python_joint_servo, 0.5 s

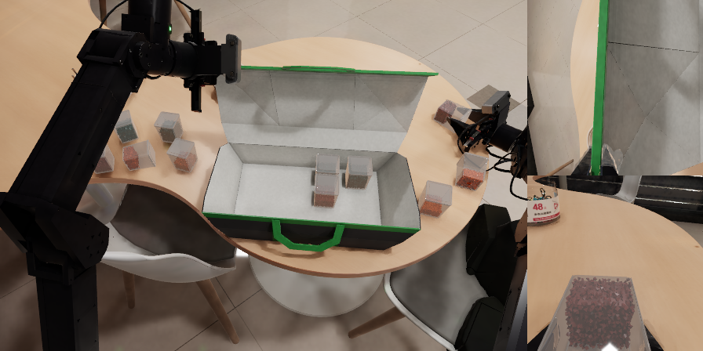R joints -27 164 132 18 -68 -16, 647 -457 32, 74 66 -14, 66 -75 1, 48. L joints -15 125 137 -50 24 84, 563 103 267, 58 -55 -59, -68 6 -73, 5. Camera 0 -1 704, 57 4 -82, 2 -100 -4
right.servo_j([-0.473, 2.865, 2.310, 0.310, -1.179, -0.273])
right.gripper.move(0.048)
left.servo_j([-0.258, 2.189, 2.399, -0.864, 0.426, 1.463])
left.gripper.move(0.005)

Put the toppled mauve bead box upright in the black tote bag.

right.servo_j([-0.454, 2.422, 2.018, -0.247, -1.044, -0.614])
right.gripper.move(0.035)
left.gripper.move(0.000)
